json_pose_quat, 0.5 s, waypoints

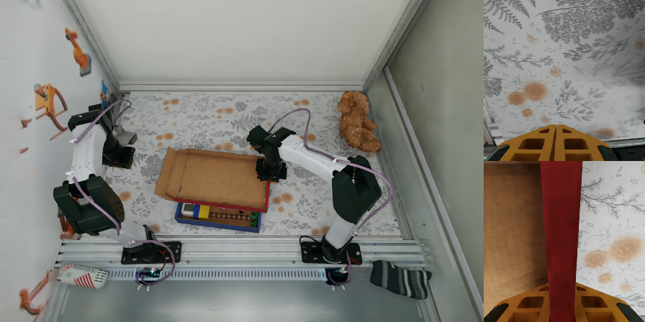R 233 -98 98, 0 2 -100, -12 -99 -2, 8. L 254 391 159, 1 -1 -100, -12 -99 1, 0. Camera -179 -1 946, 50 0 -87, 0 -100 0
{"right": {"position": [0.233, -0.098, 0.098], "rotation": [0.012, -0.998, 0.060, 0.003], "gripper": 0.008}, "left": {"position": [0.254, 0.391, 0.159], "rotation": [0.004, 0.998, -0.060, 0.006], "gripper": 0.000}}

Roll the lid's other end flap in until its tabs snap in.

{"right": {"position": [0.234, -0.097, 0.091], "rotation": [0.006, -0.998, 0.060, 0.002], "gripper": 0.000}, "left": {"position": [0.219, 0.354, 0.154], "rotation": [0.004, 0.998, -0.065, 0.006]}}
